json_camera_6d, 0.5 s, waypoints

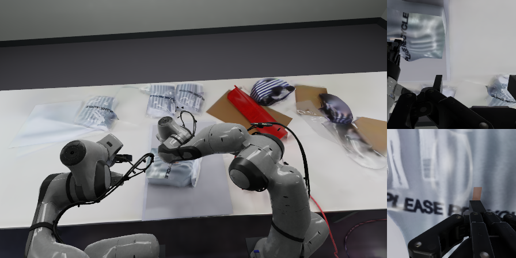R -117 186 1159, 4 65 76, -9 76 -65, 3. L -331 136 859, -3 21 98, -100 5 -4, 89. Camera 1123, -3 -64 -77
{"right": {"position": [-0.117, 0.186, 1.159], "rotation": [0.995, 0.044, -0.084, -0.088, 0.755, -0.649], "gripper": 0.003}, "left": {"position": [-0.331, 0.136, 0.859], "rotation": [0.052, 0.977, -0.208, -0.998, 0.045, -0.038], "gripper": 0.089}}

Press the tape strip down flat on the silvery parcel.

{"right": {"position": [-0.116, 0.200, 1.172], "rotation": [0.996, 0.043, -0.083, -0.087, 0.753, -0.652], "gripper": 0.000}, "left": {"position": [-0.331, 0.136, 0.859], "rotation": [0.052, 0.977, -0.208, -0.998, 0.045, -0.038], "gripper": 0.089}}
